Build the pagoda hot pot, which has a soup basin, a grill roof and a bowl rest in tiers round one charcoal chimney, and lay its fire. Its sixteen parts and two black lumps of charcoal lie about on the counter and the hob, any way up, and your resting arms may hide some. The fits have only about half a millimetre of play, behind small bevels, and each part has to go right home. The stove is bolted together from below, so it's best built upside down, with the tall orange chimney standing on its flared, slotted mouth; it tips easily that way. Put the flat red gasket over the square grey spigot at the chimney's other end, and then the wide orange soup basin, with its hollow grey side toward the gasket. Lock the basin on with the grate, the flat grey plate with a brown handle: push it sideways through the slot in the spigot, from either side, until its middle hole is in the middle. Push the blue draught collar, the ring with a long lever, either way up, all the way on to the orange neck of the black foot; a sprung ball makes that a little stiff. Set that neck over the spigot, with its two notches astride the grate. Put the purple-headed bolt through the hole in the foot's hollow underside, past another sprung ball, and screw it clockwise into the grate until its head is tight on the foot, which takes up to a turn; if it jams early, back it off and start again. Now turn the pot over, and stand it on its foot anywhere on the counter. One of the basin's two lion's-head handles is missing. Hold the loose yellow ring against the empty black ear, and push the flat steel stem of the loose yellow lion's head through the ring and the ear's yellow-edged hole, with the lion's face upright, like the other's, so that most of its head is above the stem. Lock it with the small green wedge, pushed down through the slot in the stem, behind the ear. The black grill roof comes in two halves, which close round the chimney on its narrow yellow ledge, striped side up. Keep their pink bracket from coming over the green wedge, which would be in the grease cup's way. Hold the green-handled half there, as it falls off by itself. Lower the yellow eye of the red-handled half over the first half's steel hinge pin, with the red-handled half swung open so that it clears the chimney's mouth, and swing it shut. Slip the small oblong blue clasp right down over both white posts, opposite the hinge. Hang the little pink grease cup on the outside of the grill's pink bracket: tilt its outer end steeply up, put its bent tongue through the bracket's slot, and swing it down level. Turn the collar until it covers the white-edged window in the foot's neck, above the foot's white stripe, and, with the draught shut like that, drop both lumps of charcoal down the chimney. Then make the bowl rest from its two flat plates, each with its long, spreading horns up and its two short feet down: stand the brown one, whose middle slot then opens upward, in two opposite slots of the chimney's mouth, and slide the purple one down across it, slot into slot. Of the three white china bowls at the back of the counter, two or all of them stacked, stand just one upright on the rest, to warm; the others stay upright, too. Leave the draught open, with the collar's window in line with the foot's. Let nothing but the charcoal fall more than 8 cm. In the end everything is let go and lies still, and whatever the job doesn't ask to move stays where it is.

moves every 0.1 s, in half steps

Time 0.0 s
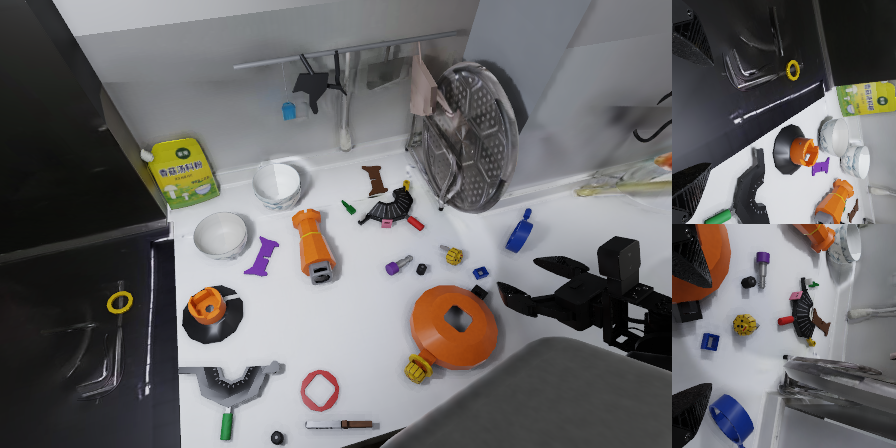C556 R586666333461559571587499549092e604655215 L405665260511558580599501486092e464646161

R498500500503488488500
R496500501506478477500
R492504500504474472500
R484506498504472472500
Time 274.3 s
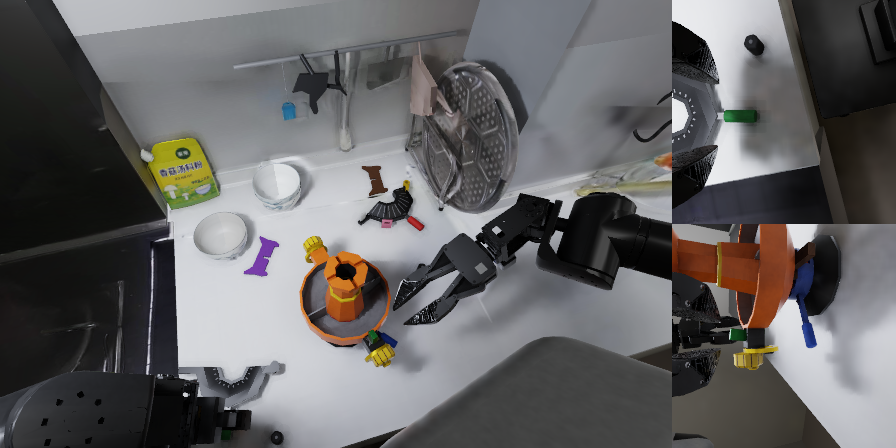C556 R527654305424548457549500413026e641597281 L451680270500599511400500501062e401564219

L499498494e497506495
Le499504498
hold
hold
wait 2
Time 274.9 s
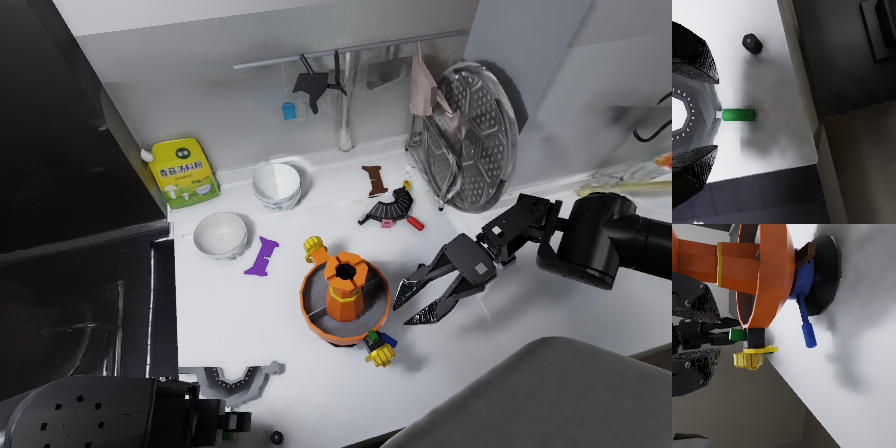C556 R527654305424548457549500413026e641597281 L451680269499599511400499500062e401564219

L500512500500498500481
L500520502498498500481
L498524500498500500485
L497522503500500500494e492534500
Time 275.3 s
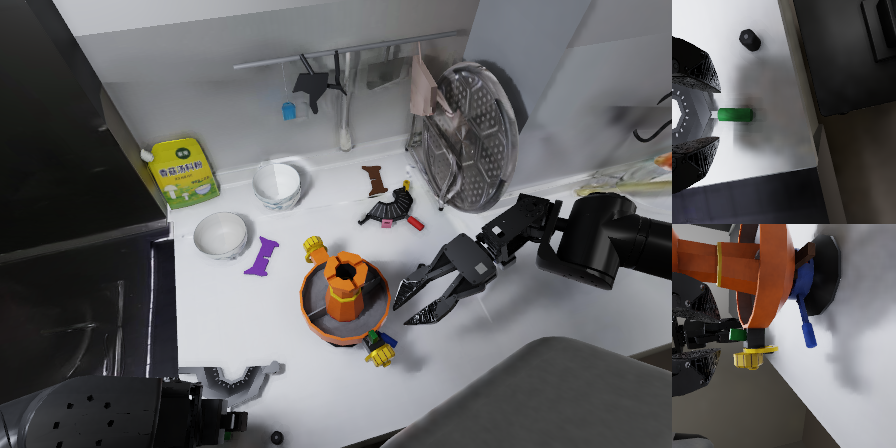C556 R527654305424548457549500413026e641597281 L451683270499599510400499500044e401566221

L500520500e491538496
L501518502
L500514502
L500514502
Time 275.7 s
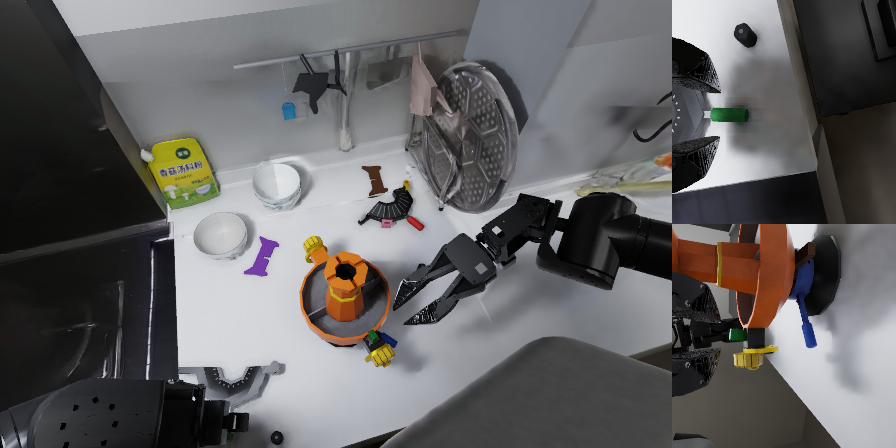C556 R527654305424548457549500413026e641597281 L451687270499599510400499499044e400571221

L500514502
L500512502e497516503
L500510502e498518501
L500510502
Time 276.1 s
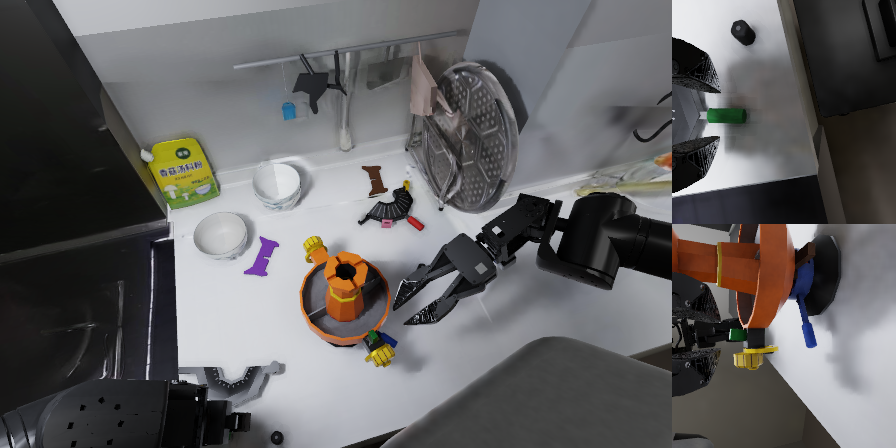C556 R527654305424548457549500413026e641597281 L452689270499599510400499500044e400572222

L498510501
L498508501
L500508502
L500506502
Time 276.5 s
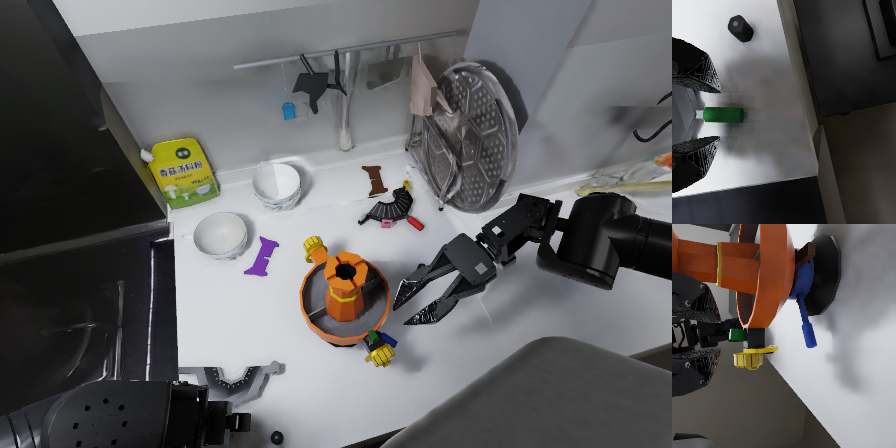C556 R527654305424548457549500413026e641597281 L451691270499599510400499499044e400573223

L500506502
L500506502
L500508502
L500508502
